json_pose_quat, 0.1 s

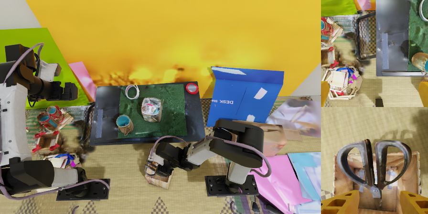R 106 -7 140, 13 51 -85, 96 -29 -3, 43. L 273 348 482, 44 -3 -90, 0 -100 3, 94. Camera -153 -20 1021, 56 0 -83, -2 -100 -1
{"right": {"position": [0.106, -0.007, 0.140], "rotation": [0.174, -0.775, -0.570, -0.210], "gripper": 0.043}, "left": {"position": [0.273, 0.348, 0.482], "rotation": [0.015, 0.974, 0.003, 0.226], "gripper": 0.094}}

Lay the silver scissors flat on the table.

{"right": {"position": [0.109, 0.004, 0.147], "rotation": [0.180, -0.771, -0.569, -0.222]}}
